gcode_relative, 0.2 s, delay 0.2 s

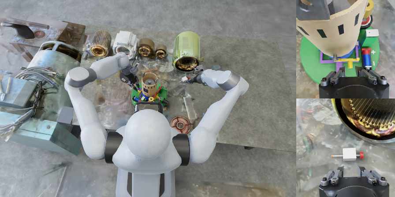R 644 -326 57, 44 22 -87, 45 -89 0, 35. L 524 83 107, -19 -32 -93, -87 50 0, 25. Camera -170 2 1291, 46 0 -89, 2 -100 1

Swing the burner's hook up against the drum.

T1 G91 G1 X0.0 Y0.0 Z0.0 A0.0 B0.0 C0.0 S35.7
T2 G91 G1 X0.8 Y0.5 Z1.5 A-0.1 B-0.3 C0.0 S8.9
